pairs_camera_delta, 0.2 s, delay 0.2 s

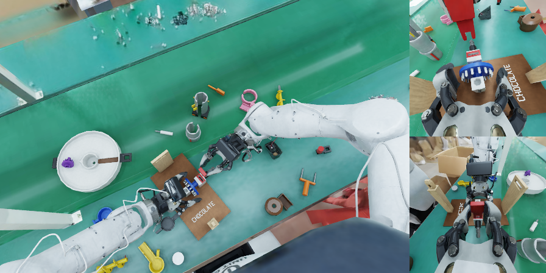R 1 106 771, -76 65 -3, -63 -73 26, 28. L -44 173 848, 78 -37 51, 52 84 -18, 87. Camera 910, 0 -33 -95

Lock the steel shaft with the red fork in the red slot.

R: position x=-6 y=+8 z=+8 rotation rx=-1.6 ry=-2.5 rz=+0.9 grip=-28 | L: position x=+0 y=+0 z=+0 rotation rx=+0.0 ry=+0.1 rz=+0.0 grip=+1
